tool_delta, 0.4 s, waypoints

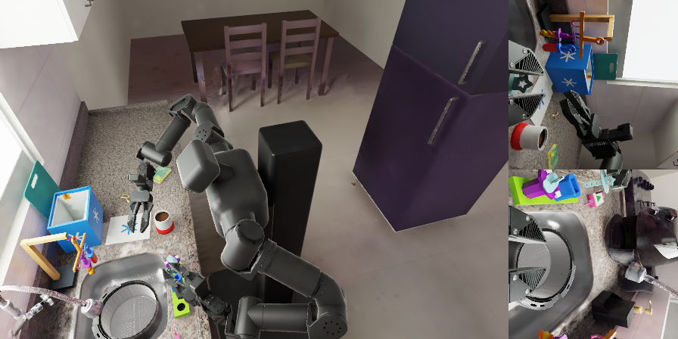R -468 1000 710, 0 42 -91, -100 -1 -1, 30. L -296 974 528, -79 2 62, 61 -6 79, 24. Camera 1164, 0 69 73, 100 0 0

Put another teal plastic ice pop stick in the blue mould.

R500500500500500500499 L500506502498503502476
